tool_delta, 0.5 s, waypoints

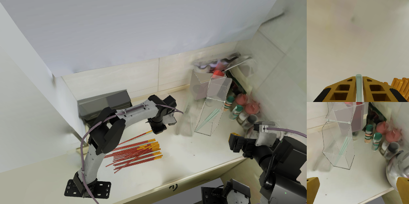R 353 595 253, 5 54 84, 100 1 -6, 94. L 23 842 397, 2 100 1, 39 0 -92, 6. Camera 875, 0 83 56, 100 0 0

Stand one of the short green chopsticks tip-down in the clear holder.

R500500500 L503500483501504500494
